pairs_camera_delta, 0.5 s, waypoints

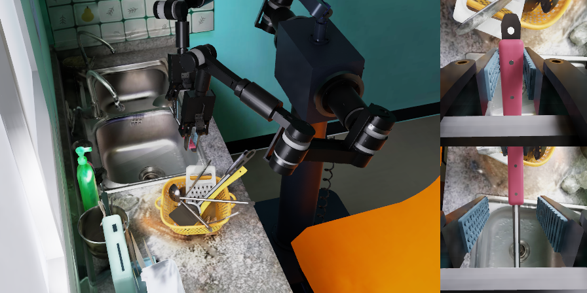R -124 -111 1958, 0 97 25, -92 10 -37, 50. L -98 -7 1912, -18 78 60, -92 10 -39, 22. Camera 1439, 0 -75 -66

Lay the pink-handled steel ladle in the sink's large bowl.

R: position x=+2 y=+19 z=-2 rotation rx=+0.1 ry=+0.2 rz=+0.3 grip=-1 | L: position x=+1 y=+0 z=+0 rotation rx=-0.2 ry=+0.1 rz=-0.1 grip=-22
